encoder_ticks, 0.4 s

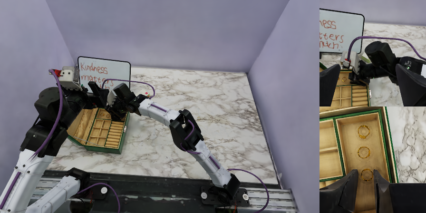R joints 52 148 130 -25 -19 -17, 358 233 57, 15 74 -65, 98 -21 -2, 26. L joints -16 42 58 -23 -3 -14, 274 231 364, 97 -21 -14, -18 -96 23, 87. Camera -159 -5 900, 57 0 -82, 4 -100 3
2645,3729,3521,1763,1832,1851,26,1871,2522,2708,1782,2019,1885,87

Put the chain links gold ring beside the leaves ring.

2644,3673,3491,1771,1841,1848,26,1871,2522,2708,1782,2019,1885,87
